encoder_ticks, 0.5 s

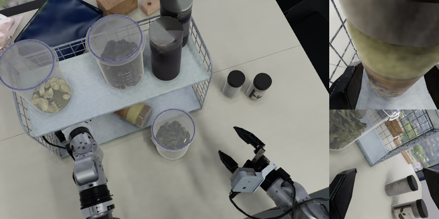R joints 31 -60 -7 -32 -2 -4 -1, 254 -195 114, 91 35 -22, 38 -47 80, 75. L joints -56 0 16 36 -3 34 19, 472 151 60, 84 22 -49, 25 -97 1, 62. Camera 128 7 846, 32 -11 -94, -32 -95 0
2395,1361,1968,1688,2028,2000,2038,75,1416,2052,2229,2463,2018,2434,2266,62

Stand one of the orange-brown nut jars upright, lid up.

2395,1361,1968,1688,2028,2000,2038,76,1425,2053,2208,2457,2018,2436,2260,48
